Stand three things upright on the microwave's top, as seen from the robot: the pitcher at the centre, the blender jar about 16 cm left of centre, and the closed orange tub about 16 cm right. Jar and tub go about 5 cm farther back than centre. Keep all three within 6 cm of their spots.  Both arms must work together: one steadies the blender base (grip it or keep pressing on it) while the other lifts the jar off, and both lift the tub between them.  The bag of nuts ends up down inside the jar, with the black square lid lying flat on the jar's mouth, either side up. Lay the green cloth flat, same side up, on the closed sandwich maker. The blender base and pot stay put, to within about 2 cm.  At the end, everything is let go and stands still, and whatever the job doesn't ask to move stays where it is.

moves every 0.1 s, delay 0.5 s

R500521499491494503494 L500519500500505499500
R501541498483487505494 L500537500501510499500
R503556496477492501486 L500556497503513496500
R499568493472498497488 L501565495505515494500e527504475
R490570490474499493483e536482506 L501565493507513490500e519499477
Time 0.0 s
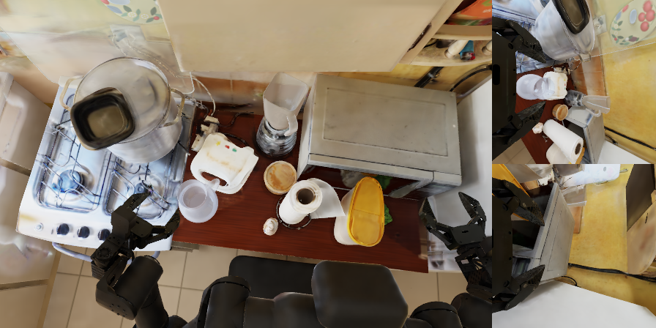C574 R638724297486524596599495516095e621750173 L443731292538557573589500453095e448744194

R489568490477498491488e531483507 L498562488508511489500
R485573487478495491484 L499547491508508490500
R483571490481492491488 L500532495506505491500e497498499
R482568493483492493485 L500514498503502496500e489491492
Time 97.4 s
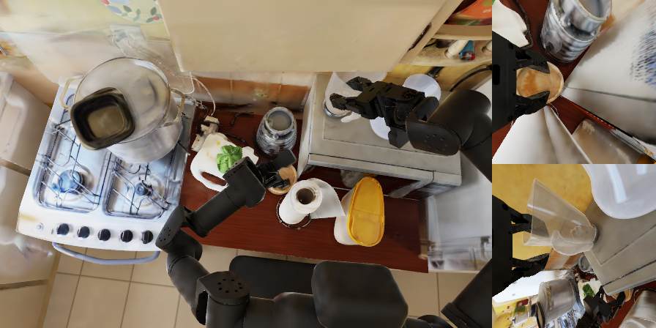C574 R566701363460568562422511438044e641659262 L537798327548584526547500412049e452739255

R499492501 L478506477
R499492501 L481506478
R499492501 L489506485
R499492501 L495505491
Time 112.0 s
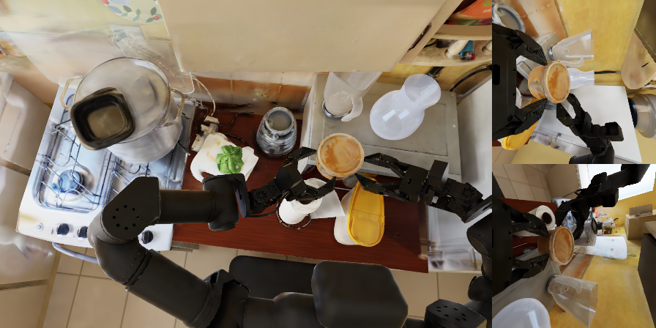C574 R580714310424545547552499585047e663721222 L563716314583526549551500414085e439654263

R549513488494509495500 L557508493501512498500
R548515490494510495500 L557509494501512499500
R548514491494511495500e504489477 L557509496501512499500
R547510496494510495500e506482483 L557506501501512499500e540523514
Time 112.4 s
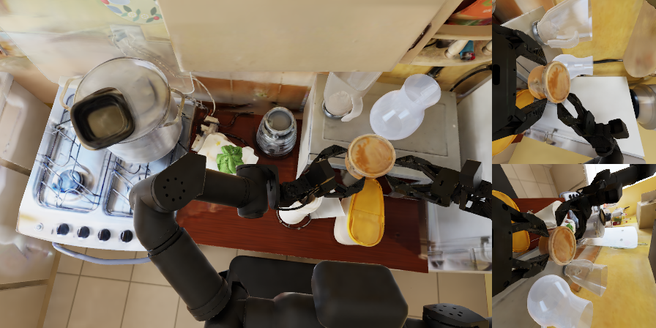C574 R602715308433554551560499580047e671712211 L585718314588524541543499410085e457656278

R547509500493509495500 L556504504500511499500e538526511
R539510505494507496500 L548504508500508499500
R531512509495505497500 L539507510500506499500
R518517508496502498500 L525514508500504500500
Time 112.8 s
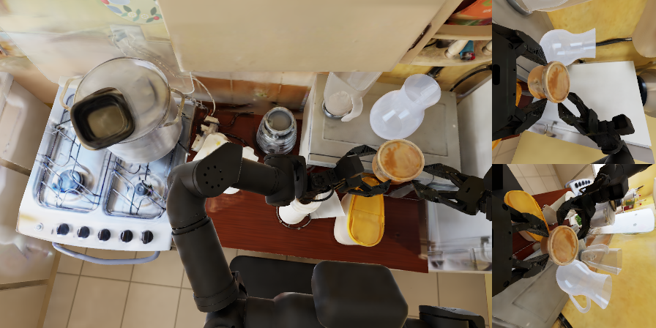C574 R622720305445563555570499571046e672709202 L606722313593523528529499404085e474662286

R509520505497501499500 L515517505e509529504
R502521502 L508519501e501531504
R499519501 L505517500
R497518500e499503494 L504516498
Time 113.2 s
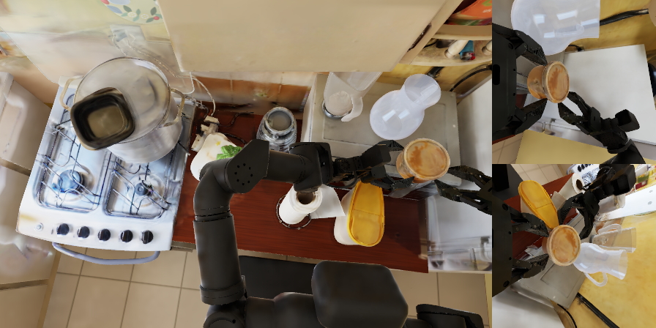C574 R639723306456570557578499562046e674703198 L624725315596523517517499401084e488669290

R497518499e499503494 L504515498
R499512494 L499511496e496517500
R500507490 L494510495e490514500
R505504487 L487507494
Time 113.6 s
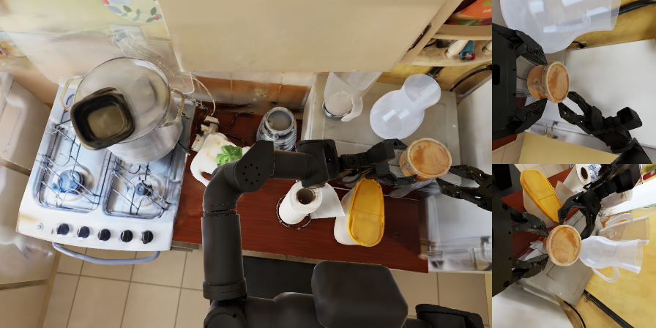C574 R645731308459573555580499560046e674702198 L630733319596524514514500401084e492679292

R511502486 L483503497
R508502491 L487503501
R504503496 L494503503e494504500
R502502499 L499503502
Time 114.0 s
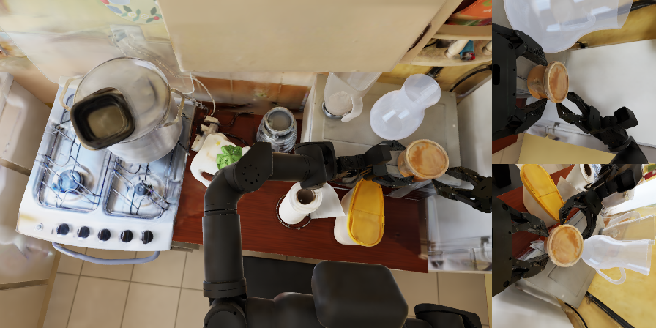C574 R645735308459572555580499561046e674704196 L630736319597522513514500401084e492684292

L499503503
L499503503
L499503503
L499503503
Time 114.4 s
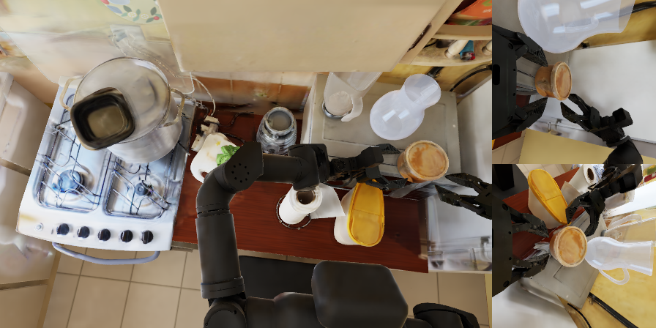C574 R647736304458572555579500561045e672706192 L626737317597522512513499401081e487685292

L499502502
hold
hold
hold
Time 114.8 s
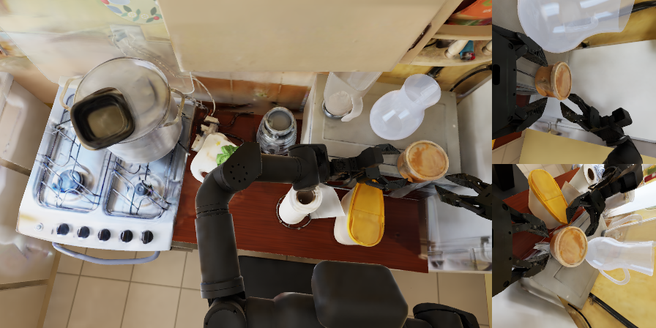C574 R647736304458573555579500561045e672706192 L626737317597522512513499401081e486686292

R495499494504511502513 L482493497501500500500
R489499487509523504513 L464485494
R479498491521526510527 L446482498503500500500
R477498500530526512521 L439484501505499500500
R476505510530526513528e395571448 L432489505506497501500e436491479
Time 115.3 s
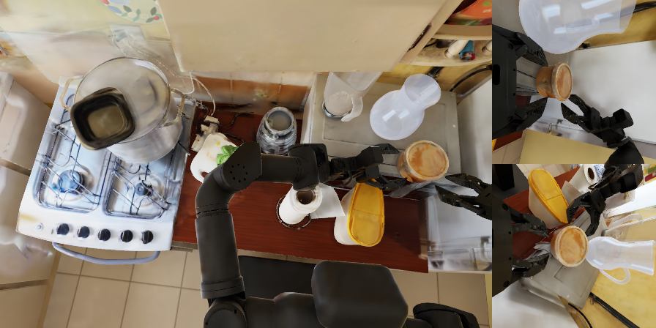C574 R648736304458573555580500561045e671709191 L626737317597523513513499401081e485686292

R474509518528525511519e398540448 L430491505507496502500e436494472
R477513512518519507516 L429493507508495502500
R478514504508514505509 L430493507508495502500
R489505511503507502505e497500498 L430494507508494502500
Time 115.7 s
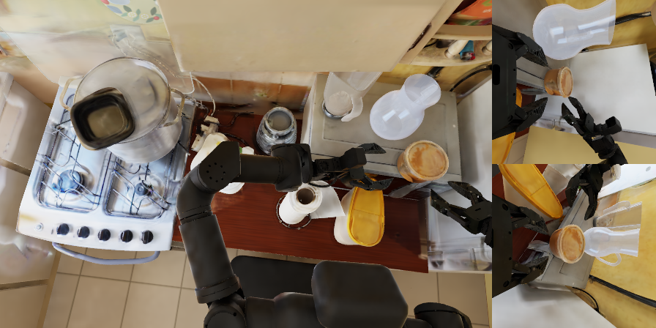C574 R645736302475557578594495533064e656729184 L610733316596523514514503401081e471682289

R492501520e520500513 L430494508509493501500
R508500527 L430496507509493502500
R515497531 L429497507509492503500
R521496532 L430497508510491504508e463522434
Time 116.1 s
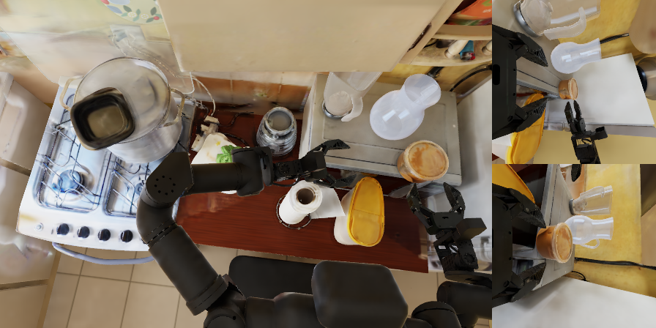C574 R639737308499525597600498502087e624747169 L585730319595523521518513403081e449679280

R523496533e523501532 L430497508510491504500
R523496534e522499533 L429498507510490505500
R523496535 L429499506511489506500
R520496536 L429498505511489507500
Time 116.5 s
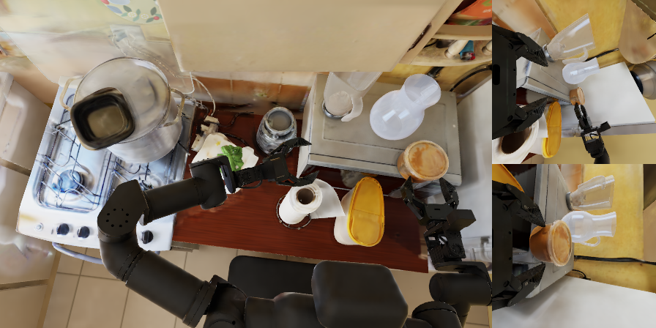C574 R639739315505524597600500495092e627748174 L552729322591523534527528408081e427682257

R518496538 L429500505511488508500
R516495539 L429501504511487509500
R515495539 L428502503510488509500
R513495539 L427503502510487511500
